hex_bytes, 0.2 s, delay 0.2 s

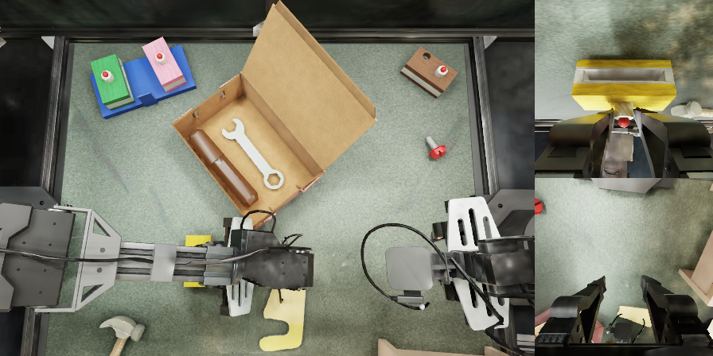R 249 546 -19, -1 100 1, 9 1 -100, 43. L -128 660 -30, -74 67 0, 0 0 -100, 18. Camera 712, 0 98 18, 100 0 0

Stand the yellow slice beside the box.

80080080080080080046E7D07D38108037CB7FB629
